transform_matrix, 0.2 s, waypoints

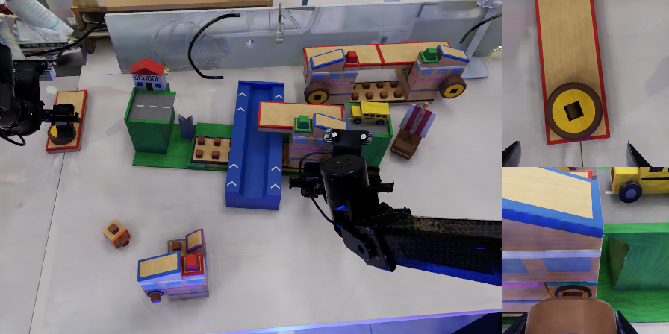R 430 -168 73, 86 -6 -50, -7 -100 -2, 51. L 519 363 78, 50 -2 -87, -4 -100 0, 70. Camera -2 0 710, 56 -2 -83, -2 -100 1
right matrix: 0.499 -0.073 0.863 0.430 -0.050 -0.997 -0.056 -0.168 0.865 -0.015 -0.502 0.073; gripper: 0.051
left matrix: 0.866 -0.037 0.499 0.519 -0.033 -0.999 -0.017 0.363 0.500 -0.002 -0.866 0.078; gripper: 0.070

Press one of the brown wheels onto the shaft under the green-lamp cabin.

right matrix: 0.484 -0.080 0.871 0.436 -0.054 -0.997 -0.062 -0.169 0.873 -0.017 -0.487 0.074; gripper: 0.011
left matrix: 0.865 -0.037 0.500 0.519 -0.033 -0.999 -0.017 0.363 0.500 -0.002 -0.866 0.078; gripper: 0.071
